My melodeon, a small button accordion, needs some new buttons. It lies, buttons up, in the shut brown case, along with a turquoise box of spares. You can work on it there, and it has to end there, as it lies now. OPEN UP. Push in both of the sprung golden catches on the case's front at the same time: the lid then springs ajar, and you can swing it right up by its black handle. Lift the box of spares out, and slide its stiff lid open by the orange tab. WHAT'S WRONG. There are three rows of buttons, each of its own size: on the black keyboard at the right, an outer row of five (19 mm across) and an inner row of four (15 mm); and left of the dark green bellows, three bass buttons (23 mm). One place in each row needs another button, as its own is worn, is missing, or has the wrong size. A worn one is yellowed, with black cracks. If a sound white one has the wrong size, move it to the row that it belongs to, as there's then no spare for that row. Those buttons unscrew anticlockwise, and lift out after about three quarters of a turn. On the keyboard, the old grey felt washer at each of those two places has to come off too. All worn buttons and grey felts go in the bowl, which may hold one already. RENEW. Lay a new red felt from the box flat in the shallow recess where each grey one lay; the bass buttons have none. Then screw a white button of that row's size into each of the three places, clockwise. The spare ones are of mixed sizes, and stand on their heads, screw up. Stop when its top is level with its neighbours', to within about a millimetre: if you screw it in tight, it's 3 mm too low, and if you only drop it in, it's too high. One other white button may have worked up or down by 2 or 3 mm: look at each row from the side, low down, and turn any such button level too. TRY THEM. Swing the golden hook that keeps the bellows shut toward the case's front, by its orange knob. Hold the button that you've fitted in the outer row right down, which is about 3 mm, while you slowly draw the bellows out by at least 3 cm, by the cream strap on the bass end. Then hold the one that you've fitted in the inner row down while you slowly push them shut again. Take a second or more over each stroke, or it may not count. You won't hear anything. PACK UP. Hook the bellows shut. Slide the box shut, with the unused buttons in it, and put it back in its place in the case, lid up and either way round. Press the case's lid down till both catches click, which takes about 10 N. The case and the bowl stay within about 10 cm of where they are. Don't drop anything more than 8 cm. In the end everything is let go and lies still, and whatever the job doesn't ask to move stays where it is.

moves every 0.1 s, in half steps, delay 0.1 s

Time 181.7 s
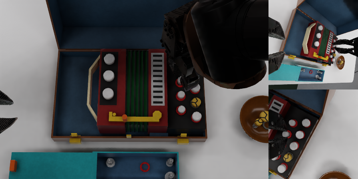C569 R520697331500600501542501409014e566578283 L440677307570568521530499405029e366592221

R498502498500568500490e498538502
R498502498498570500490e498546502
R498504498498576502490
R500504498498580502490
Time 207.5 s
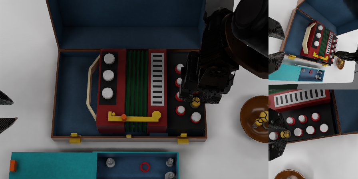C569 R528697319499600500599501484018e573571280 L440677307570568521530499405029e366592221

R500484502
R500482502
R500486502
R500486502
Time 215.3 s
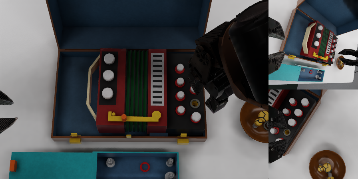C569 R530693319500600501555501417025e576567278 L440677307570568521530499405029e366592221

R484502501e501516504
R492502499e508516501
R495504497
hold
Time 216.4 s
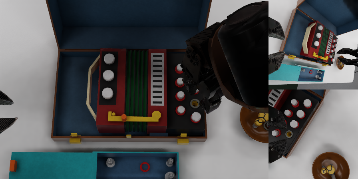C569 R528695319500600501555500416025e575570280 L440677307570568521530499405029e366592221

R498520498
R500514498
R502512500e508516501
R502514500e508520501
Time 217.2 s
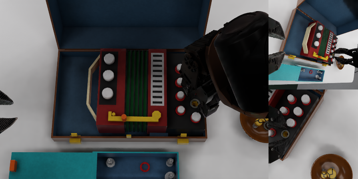C569 R528700319501600500555500416025e575575280 L440677307570568521530499405029e366592221

R498504500
hold
R498500500500500502489
R498500500500500502489
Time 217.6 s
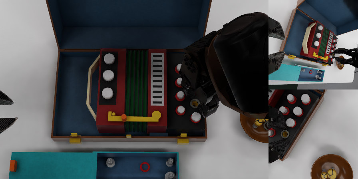C569 R528700319500600500555500416024e575575280 L440677307570568521530499405029e366592221

R500502500500500500491
R498502500500500500495
R498502500500500500495
R498502500500500500495
R498502500500500500505
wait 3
R498486500
R498470500
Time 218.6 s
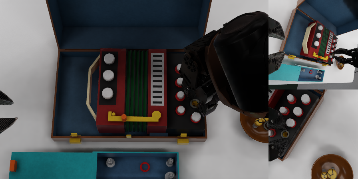C569 R527700319500600500554500416020e576574280 L440677307570568521530499405029e366592221

R516464499500510502500
R534470499500522500500
R550484496500530500500
R554492495500534500500
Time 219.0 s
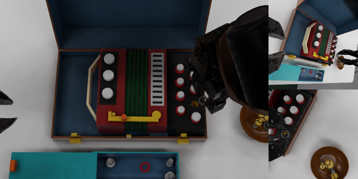C569 R532695319500600500545500411020e580571278 L440677307570568521530499405029e366592221

R562500494500538500500
R560500494500538500500
R560504493500536500500
R558506495500536502500
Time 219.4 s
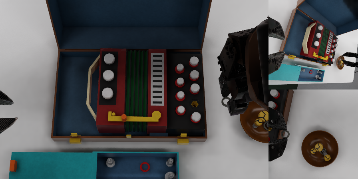C569 R546695318501600500516500401020e588572274 L440677307570568521530499405029e366592221

R558510493500538502500
R554510493500534500500
R534506497500522500500
R526510498500518500500
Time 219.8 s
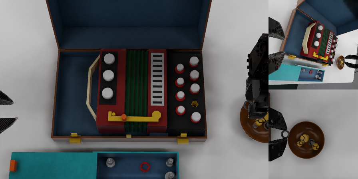C569 R556696317500600500494500400020e595574271 L440677307570568521530499405029e366592221

R524514498500518500500
R524516498500518500500
R518512499500516500500
R514508500500512500500
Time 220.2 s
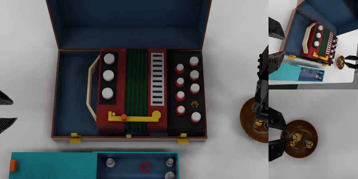C569 R561699316500600500482500402020e596576270 L440677307570568521530499405029e366592221

R508510501
R504514499
R500516500
R500516500
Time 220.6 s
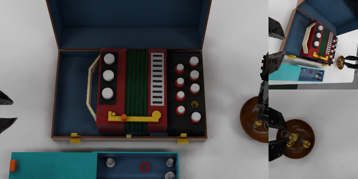C569 R562701316500600500479500402020e597578270 L440677307570568521530499405029e366592221

R498508500
hold
hold
hold
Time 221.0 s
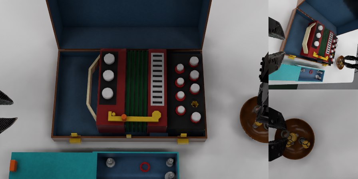C569 R562703316500600500479500402020e597579271 L440677307570568521530499405029e366592221

R500500500500500500514
R500500500500500500506
hold
hold
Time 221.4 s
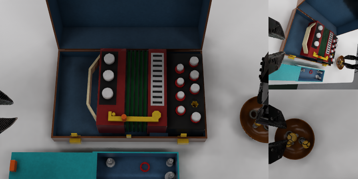C569 R562703316500600500479500402027e597579271 L440677307570568521530499405029e366592221

hold
hold
R493490497500504500500
R487482494500508500500
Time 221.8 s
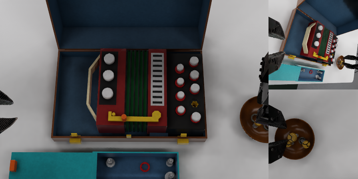C569 R562702316500600500479500402026e596579271 L440677307570568521530499405029e366592221

R466482487500518500500
R452488479500528500500
R441492473500532502500
R443494475500534502500
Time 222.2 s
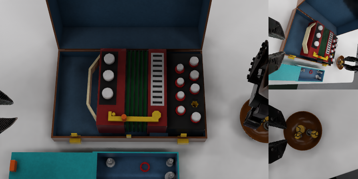C569 R555699313501600500463500407026e595580272 L440677307570568521530499405029e366592221

R441496473500536500500
R441496473500536500500
R441496473500534500500
R443498475500534500500
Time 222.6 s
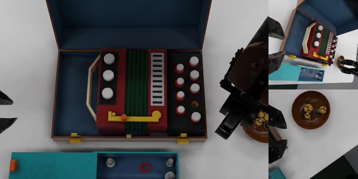C569 R541698306501600500437501422026e591585274 L440677307570568521530499405029e366592221

R443498475500536500500
R445500474500536500500e494524503
R447502472500534500500e496528501
R442502465498534502500
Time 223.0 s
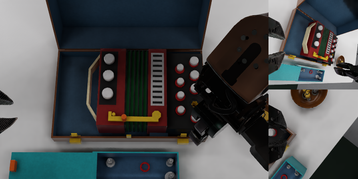C569 R530697301501600501418501442026e589589276 L440677307570568521530499405029e366592221

R440500467498534502500
R440500467498534500500
R440500465500536500500
R440500465500534502500
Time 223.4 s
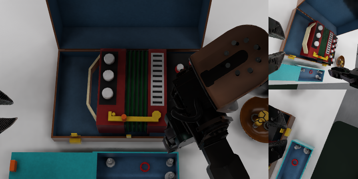C569 R519697296501600500407501463026e587592276 L440677307570568521530499405029e366592221

R463502473498518502500
R468502479498516500500
R465502481500522500500
R460502476498520502500e490530500
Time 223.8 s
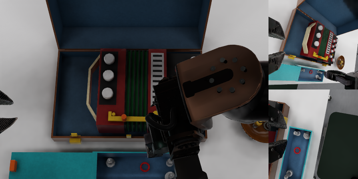C569 R511697292501600500402501481026e586596276 L440677307570568521530499405029e366592221

R477500483498510502500e495524497
R479502485498510502500
R480504489500512500500
R481506485500510500500
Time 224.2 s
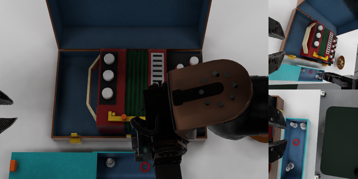C569 R506698290500600500400500491026e584600276 L440677307570568521530499405029e366592221

R484504488500508500500
R484502490500506500500
R484502490500508502500
R484504488498508502500
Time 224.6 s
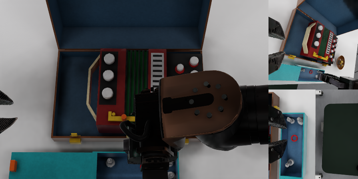C569 R503699288500600500400500498026e582602277 L440677307570568521530499405029e366592221

R488504490
R493500495
hold
hold
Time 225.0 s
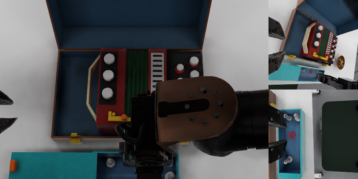C569 R502699287500600500400500500026e581603277 L440677307570568521530499405029e366592221

hold
R498506502
R499510504
R499524504
R498538502
R500542498
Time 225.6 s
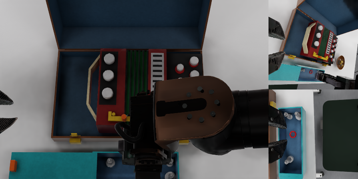C569 R501702288500600500400500500026e581605277 L440677307570568521530499405029e366592221

R501534496
R501528496
R502522498
R502518498
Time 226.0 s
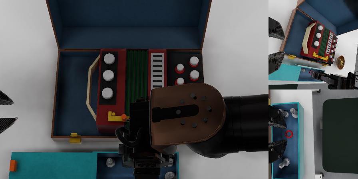C569 R501708288500600500400500500026e579607276 L440677307570568521530499405029e366592221

R502516498
R502518498
R502518498
R502514498
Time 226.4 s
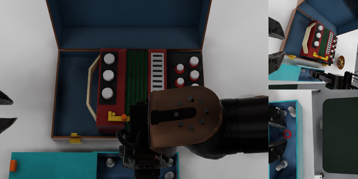C569 R501711288500600500400500500026e578609276 L440677307570568521530499405029e366592221

R502510498
R500506498
R500504498
R500504498500500500488
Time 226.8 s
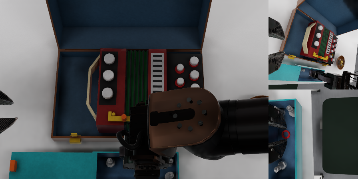C569 R501712288500600500400500500026e578609276 L440677307570568521530499405029e366592221

R502502498500500500488
R502502498500500500491
R502502500500500500495
R502502500500500500495
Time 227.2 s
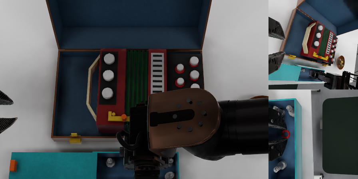C569 R501712288500600500400500500020e578609276 L440677307570568521530499405029e366592221

R500502498500500500495
R500502498500500498505
R502502500
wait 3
R502488500
R502472500
